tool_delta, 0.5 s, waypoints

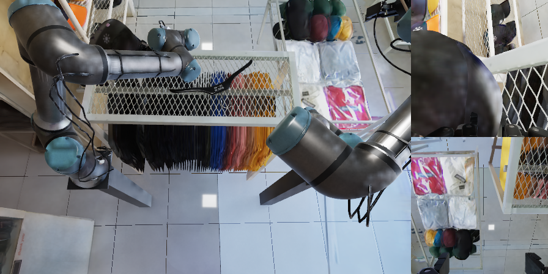R 557 646 642, 0 88 47, -100 0 1, 87. L -281 978 755, -76 61 22, 62 78 -6, 25. Camera 1338, 0 94 35, 100 0 0

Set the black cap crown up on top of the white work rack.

R500500500500500500501 L388549504500502501475
